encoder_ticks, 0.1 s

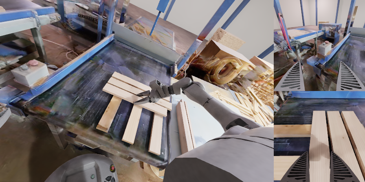R joints -77 -68 15 -95 27 -20 58, 449 -382 31, 36 50 -79, 80 -59 -1, 69. L joints 128 -3 -8 -164 -5 17 -7, 350 253 194, 93 -2 -38, -2 -100 0, 119. Base. Head -29 51. Camera 68 -4 613, 54 -48 -69, -35 -87 33
1172,1270,2220,966,2352,1826,2707,69,3509,2011,1953,186,1990,2244,1969,119,0,0,2048,1722,2626

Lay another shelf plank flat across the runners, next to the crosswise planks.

1170,1271,2227,962,2351,1825,2707,84,3509,2011,1953,186,1990,2244,1969,119,0,0,2048,1722,2625
